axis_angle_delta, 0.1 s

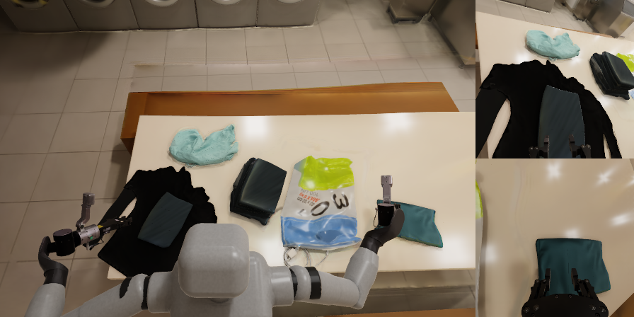R 346 -769 147, 42 -55 -72, -28 -84 47, 36. L 326 415 187, 53 -55 -65, -38 -84 40, 35. Camera -90 -41 1351, 51 -3 -86, -5 -100 0

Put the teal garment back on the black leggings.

right position: 0.0 -0.2 -1.2; rotation: -0.80 -0.61 -0.04 0.2; gripper: 3.1
left gripper: 3.6
